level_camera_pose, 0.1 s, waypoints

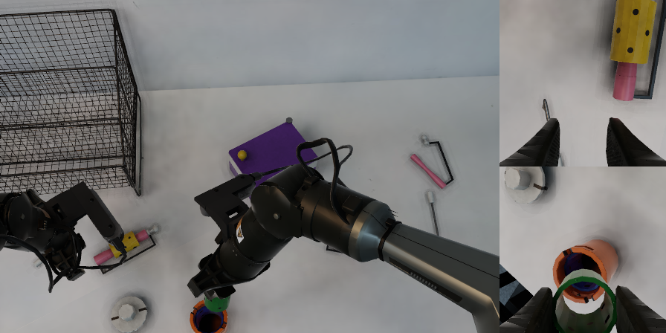R -40 640 184, -37 92 -12, 71 37 60, 36. L -277 699 267, 2 97 25, 58 19 -79, 26. Camera 783, 0 87 49, 100 0 0
R490660296463592488571537560036 L431675317502597525558519421026

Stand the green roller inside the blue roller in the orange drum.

R489662291478597494548516586030 L436678315515598509552500415025
